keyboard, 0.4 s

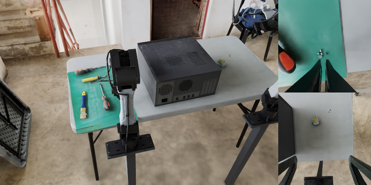R 608 604 1047, -10 90 43, 98 1 21, 98. L -83 862 850, 0 100 -3, 100 0 8, 11. Camera 906, 0 69 72, 100 0 0

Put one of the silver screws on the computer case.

L> a2 f8 w5 e3 x1
